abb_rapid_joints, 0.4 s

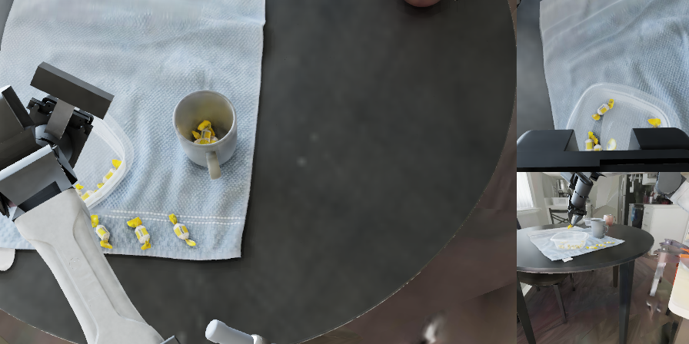R joints 17 146 146 -52 19 53, 593 164 115, 66 -14 -74, -54 -77 -34, 12. Camera 162 -10 1003, 35 -9 -93, -26 -97 0
MoveAbsJ [17.5,145.8,145.8,-51.6,19.1,53.0], vmax, fine, tool0;
g_MoveTo 12.2;

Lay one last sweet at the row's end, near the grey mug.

MoveAbsJ [17.5,144.2,146.6,-52.0,18.0,53.0], vmax, fine, tool0;
g_MoveTo 0.0;
